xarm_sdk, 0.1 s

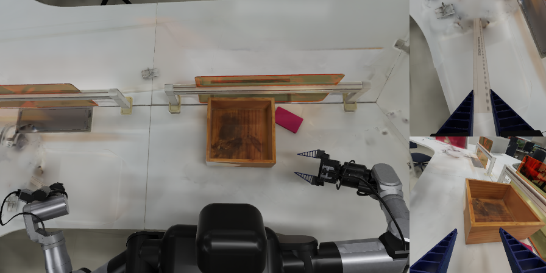R 312 -302 233, 25 91 -34, 95 -17 24, 71. L 184 661 236, 21 44 -87, 96 -28 9, 27. Camera 139 -10 1406, 24 6 -97, 1 -100 -6
right.set_servo_cartesian([312.4, -302.2, 233.3, 144.2, -65.4, 113.2])
right.set_gripper_position(583)
left.set_servo_cartesian([183.9, 660.8, 235.8, 174.1, -28.9, 76.5])
left.set_gripper_position(226)

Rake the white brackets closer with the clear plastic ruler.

right.set_servo_cartesian([312.3, -302.1, 233.3, 144.2, -65.4, 113.2])
right.set_gripper_position(592)
left.set_servo_cartesian([174.7, 689.9, 239.1, 176.3, -25.6, 82.4])
left.set_gripper_position(0)
